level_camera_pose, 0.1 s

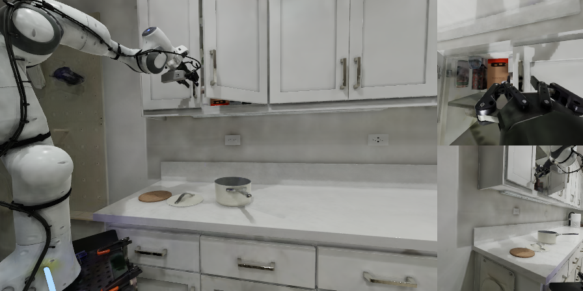R -143 -289 1043, 39 43 82, -90 0 43, 55. Camera 356, 0 5 100, 100 2 0
R464428511539543582410500543055

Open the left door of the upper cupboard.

R465428513540543581410500544055
